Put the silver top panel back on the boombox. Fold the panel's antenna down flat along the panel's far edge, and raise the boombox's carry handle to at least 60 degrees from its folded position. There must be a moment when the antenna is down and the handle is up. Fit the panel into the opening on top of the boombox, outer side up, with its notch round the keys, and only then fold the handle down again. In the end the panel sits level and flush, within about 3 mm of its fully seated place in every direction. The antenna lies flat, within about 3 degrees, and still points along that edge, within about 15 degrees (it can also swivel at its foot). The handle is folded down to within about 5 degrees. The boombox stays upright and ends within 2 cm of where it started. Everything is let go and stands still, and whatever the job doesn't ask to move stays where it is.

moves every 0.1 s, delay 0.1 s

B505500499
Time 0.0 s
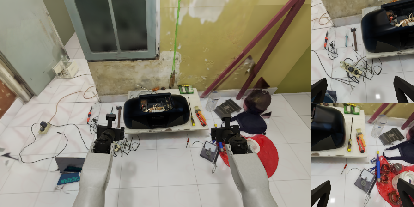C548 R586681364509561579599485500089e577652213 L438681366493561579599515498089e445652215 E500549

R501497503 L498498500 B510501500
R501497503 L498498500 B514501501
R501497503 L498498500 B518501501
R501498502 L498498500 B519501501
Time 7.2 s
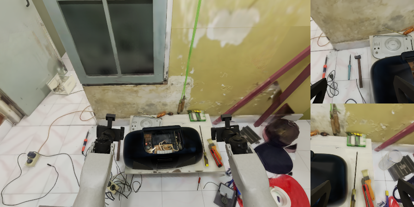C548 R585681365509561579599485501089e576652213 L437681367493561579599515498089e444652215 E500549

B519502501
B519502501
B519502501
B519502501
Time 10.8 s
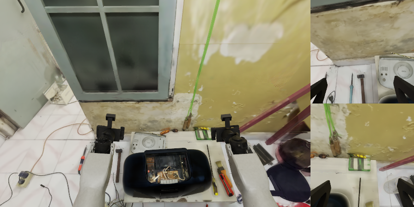C549 R586686365508561579599485501089e578657213 L439686366492561579599515498089e447657214 E500549

B519502501
B519502501
B519502501
B519502501
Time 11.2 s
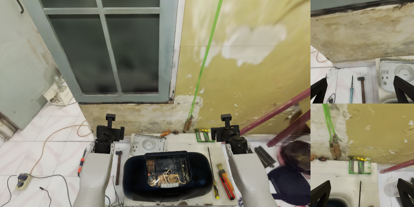C549 R590687366508561579599485501089e582657214 L442687367492561579599515498089e450657215 E500549

B519502501
B519502501
B519502501
B519502501
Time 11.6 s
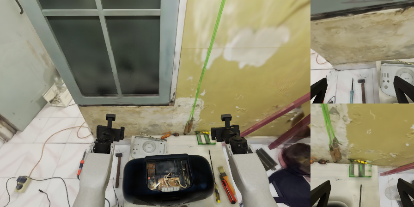C549 R588678364508561579599485501089e581648212 L440678364492561579599515499089e449648213 E500549

B519502501
B514501501
B510501501
B505501500
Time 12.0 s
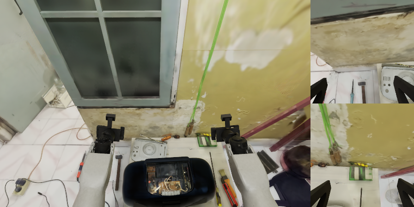C549 R587683364508561579599485501089e578653212 L439683366492561579599515498089e446653214 E500549

hold
hold
hold
R494503496499495499500 L504509503499499495500
R488506493498491497500 L508518505498498491500
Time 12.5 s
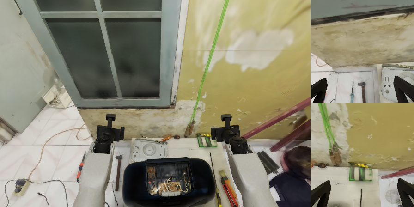C549 R586683363507561579599485502089e580653211 L439683365493561579599514498089e448653214 E500549

R485509489498487495500 L513529508496497486494
R484510487498484494500 L517531511496496484494
R490509490498489496500 L513519510498497489500
R493508491498490496494 L513520509498497489500
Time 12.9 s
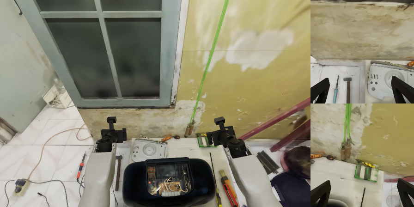C549 R579687359495564577595480522089e589652209 L444695367501567575600496503083e454654218 E500549

R486508490498487495494 L514526510498497485500
R486507491497488496500 L510523508498497488500
R491506492498489496500 L514523508497497488491
R488507491498486495500 L515526511497496486491e506498518
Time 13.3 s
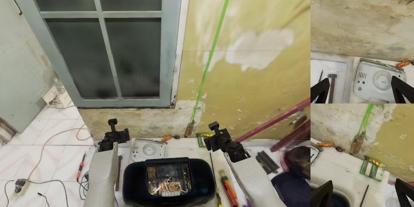C549 R574690355487567574590476537083e598649208 L448705369509568573598479507079e459653224 E500549

R488507491498488496500 L513521510498497488500e501498516
R490506492498489496495 L509521509498498489500
R487506492499486495495 L509525511497497487500
R487506493498488496500 L507522508497497489500
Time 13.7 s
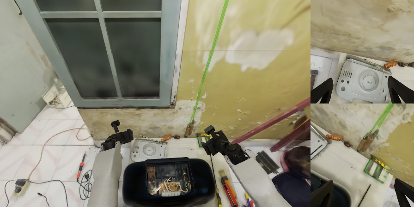C549 R566694351476570568579473555078e606647209 L452715372519569570591462513074e461652230 E500549

R491506494498489496500 L514521510498497488492
R487508492498486495500 L517525512498497485492
R489506493499489496500 L513522509497497489500e497495519
R492506494499490496494 L512521509497497489500e494495520
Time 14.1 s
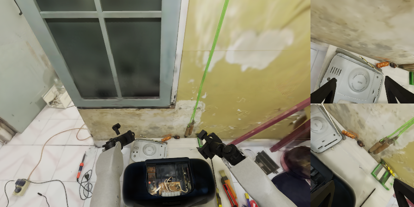C549 R559697347469573561567472569078e612644212 L458725375528568568582447519065e462651238 E500549

R487508492498486495494 L510524512497497486500
R488507493498488496500 L504522509497497490500
R491505495499489496500 L506520510498497490492
R487507493498487495500 L511523513498496486492
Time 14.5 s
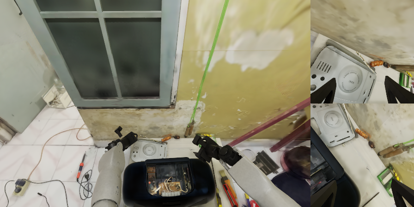C549 R554700344463576554553470579073e617641216 L462734378537564567572435524061e461648248 E500549

R489506493498489496500 L510522509497497489500
R489506495498489496494 L509520511497497489500
R485508492498485495494 L510522514498496486500
R489506495498489496500 L505520510497497489500e484464562
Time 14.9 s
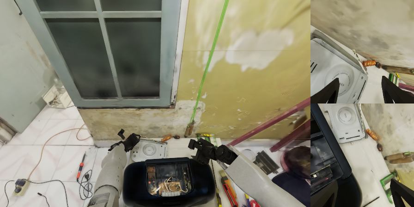C549 R547704338458581542534471589067e620640221 L467745379544561565559425530057e460642261 E500549

R489504496499489496500 L505517512498497489493e483467565
R486507493498486496500 L505517513497497489493e486481555
R490508495499489497500 L506512511498498491500e491494536
R491507499500492497495 L508505508499499494500e496501517
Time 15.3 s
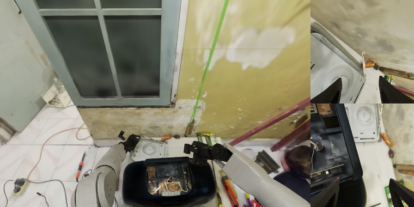C549 R542704335456584533518473595067e622638227 L468747383549558566549420534049e456633277 E500549

R489508496499491497495 L503501505
R488508494498490497500 L502503500
R493504499500493498500 L502504498
R496502501500496499500 L502502499
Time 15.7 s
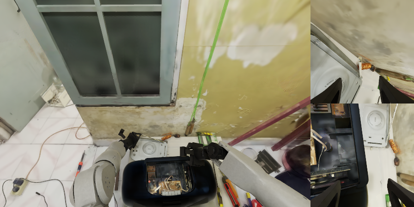C549 R542701333456586526505473596062e627634231 L472743382550557565547419535049e459627279 E500549

R496502499500497499500
R495504497499496498500 L500499503
R493505496499495498500 L499499502
R493504498499495499500
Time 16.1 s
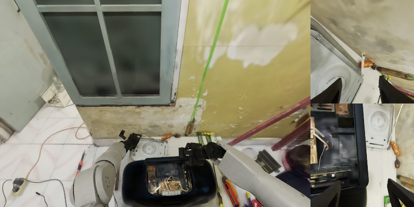C549 R541702331456587523499474597062e627633233 L473743382550557565547419535049e459627280 E500549

R494502499499496499500
R496502500
R498501500
hold
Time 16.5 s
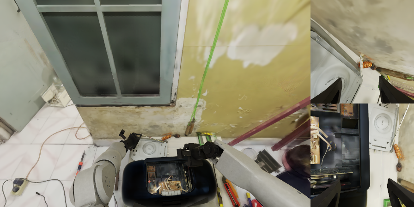C549 R539702331456588521496475597062e626634234 L473742382550557566547419535049e459627280 E500549

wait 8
R500512504 L503505505500500500494
R501523507 L507508510500500500494
R501534510500499500495 L511511513499500500489
R501539511500499501495 L513513514499500499493
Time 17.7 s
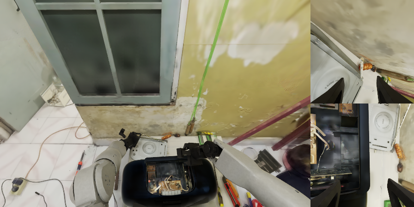C550 R536710331456588520496475597060e620639233 L469745384549558565548419535039e455630280 E500549

R501531510 L513511511
R500531511 L513512509500500499495
R500534512 L512514509499500500495
R499527510 L510511507
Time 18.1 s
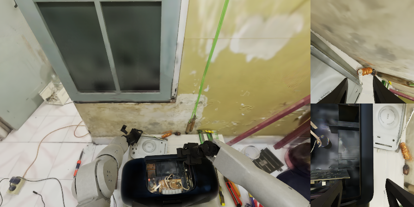C549 R537709336456588519494476597057e619633237 L473736388548558566547420536030e458622282 E500549

R497525508501500500495 L511510509
R495525508501500500495 L511511510
R492524509 L511512510500500499494
R491523507 L511511508500500499494
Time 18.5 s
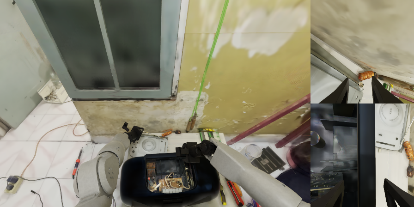C549 R537719338456588520496476597053e616642238 L478740393549557566548419535028e460627285 E500549

R491519505 L509509503499501499488
R493515504 L506505501499501499488
R496509502500500500494 L505499500502503501491
R498505500500500500494 L506494499504505504500e517530468
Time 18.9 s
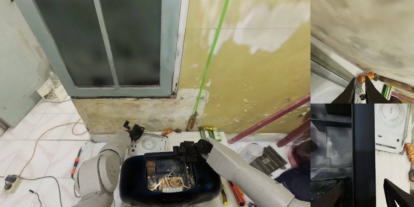C549 R534717340456587520494475597050e614639241 L478734393549557566547419535011e462625282 E500549

R500501501500500500488 L509490497506508507500e521539455
R501499501500500500488 L514487494508510508500e520539453
R501500501500500500488 L520490488509512510500e515531459
R501500500500500500488 L519493488509512510500
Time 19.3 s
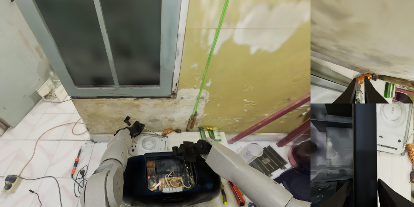C549 R534718340456587520494475597033e614639241 L480728394550555566560422519011e466633272 E500549

R500496500500500500488 L516492491509512509500
R500492499500500500488 L513489495510512510500
R500485500501500500488 L511486499511511511500
R500480498501500500494 L509489498511511511500
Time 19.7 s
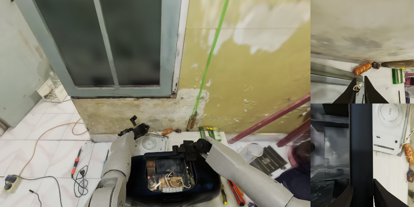C549 R534715341456587522494473596023e615638241 L488724391554554564572431498011e468639263 E500549

R500478496501499501494 L511490496511512511500
R500478495501499501494 L511492495511512511500
R501480494501500500504 L511493495511511511500
R500480493 L512493495511511511500e487507489
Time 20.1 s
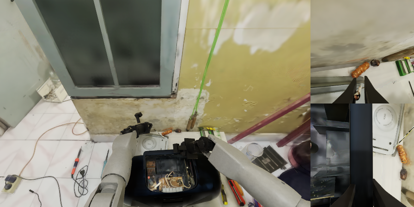C549 R534706339456587523493471596021e619637240 L493719391556552564580445474011e466641259 E500549

R500480491 L514493496511511510500e487506491
R500479488500500502500 L510494496511510510500
R499479487508499502500 L510495497511510510500
R499479486515499502500 L513494496511510510500
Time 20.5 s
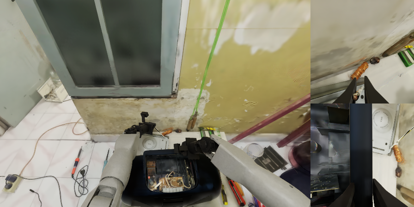C549 R534700337456585529494465594023e623635235 L498716389559550563581463454011e462643256 E500549

R499480484518499502500 L515495496511510509500
R500482483518499502500 L517495496510510509500
R500484481517499502500 L516497496509509508500
R500485481518499502500 L515496498510508508500
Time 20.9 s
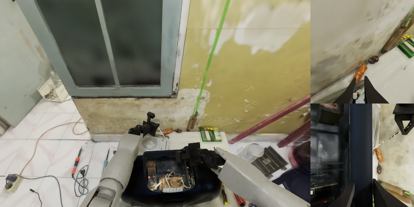C549 R535692332455574551495441581023e630634224 L505714388561549562577481439011e461643255 E500549

R500486480518499502500 L516498497510508507500
R500488479518499502500 L517498497509508507500
R500489479518499502500 L517499497508508506500
R501491478518499502500 L517499498508507506500
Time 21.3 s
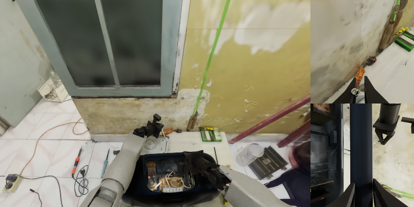C549 R535687326454556568496422562023e634632213 L512713386564547561570497428011e460643255 E500549

R501493478519500502500 L513498500507505505500
R501494478519500501500 L511500499505504503500
R501495477518500501500 L505501499502502501510
R502497477518500502500 L501501500500500500510
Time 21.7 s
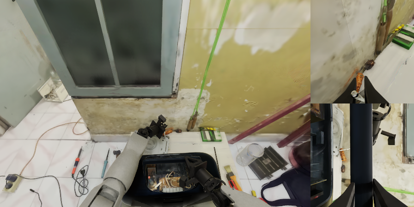C549 R536683318453534581498407538023e636630203 L516713386566545560565506425015e460643256 E500549

R502499478519500502500 L499507500500500500505
R502500480517500501500 L499513500
R501502486510500501500 L500512500
R501502491506500500500 L503509500
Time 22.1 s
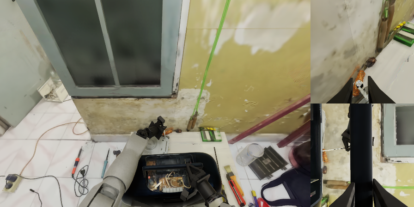C549 R536682311452514586499401515022e635630197 L514717385565546560566506425020e461642257 E500549

R501502494505500500500 L505508500
R501501494505500501500 L504508501
R501501495505500501500 L503508500
R501501496504500501500 L502507500
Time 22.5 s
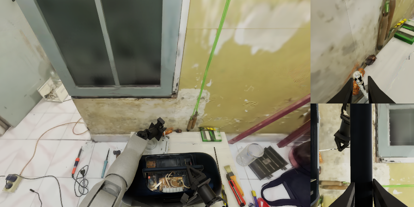C549 R536682309451508587500400509022e635630195 L514719386565546560566506425020e462641259 E500549

R500501497 L503507500
L503507500
L504506500
L504503500500500500494
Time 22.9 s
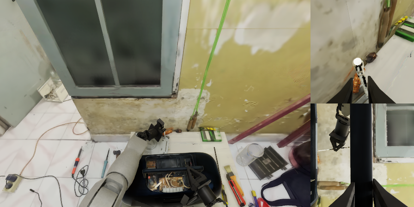C549 R536682309451506587500400507022e634630195 L514722385565546560566506425020e463640261 E500549

L504501500500500500494
L504500500500500500490
L503500500500500500492
L503500500500500500495
